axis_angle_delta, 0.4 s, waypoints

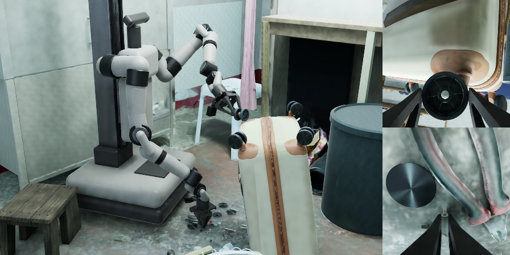R 348 -127 17, 1 0 -100, 54 84 1, 7. L 460 -59 525, 73 -38 -57, 36 92 -16, 50. Camera 881 -1712 1081, -33 88 -34, 94 35 0

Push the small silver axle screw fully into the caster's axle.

right position: 0.1 -0.1 5.1; rotation: -0.92 0.38 0.03 0.5; gripper: 0.3
left position: 0.0 0.2 -0.1; rotation: 0.53 -0.27 -0.81 4.8; gripper: 4.6
